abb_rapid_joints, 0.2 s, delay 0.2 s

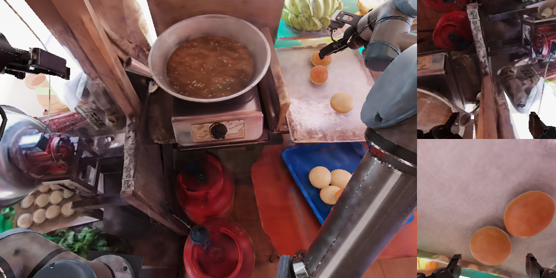R joints 72 -53 83 -139 -70 -44, 805 -331 195, 41 23 -88, -50 87 0, 82. L joints 73 -125 113 -103 -81 -16, 377 372 498, 46 1 -89, -3 100 0, 88. Camera 80 -1 842, 46 10 -88, 11 -99 -5
T_ROB_R: MoveAbsJ [72.2,-52.7,83.0,-139.3,-69.8,-43.9], vmax, fine, tool0;
T_ROB_R: g_MoveTo 82.4;
T_ROB_L: MoveAbsJ [73.1,-125.4,112.6,-102.9,-81.5,-15.8], vmax, fine, tool0;
T_ROB_L: g_MoveTo 87.6;

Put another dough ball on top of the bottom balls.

T_ROB_R: MoveAbsJ [72.2,-51.5,83.3,-141.7,-68.8,-43.5], vmax, fine, tool0;
